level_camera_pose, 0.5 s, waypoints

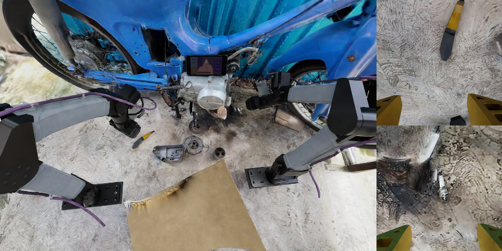R 375 651 435, -14 90 42, 97 4 26, 55. L -239 621 261, -12 99 5, 87 13 -48, 56. Camera 810, 4 91 42, 100 -5 0
R594663359486590542597504526055 L440655315488599505587513452056

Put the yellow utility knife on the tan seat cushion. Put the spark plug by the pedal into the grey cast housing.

R591691365488593534595501531054 L450683322482598495572510432055
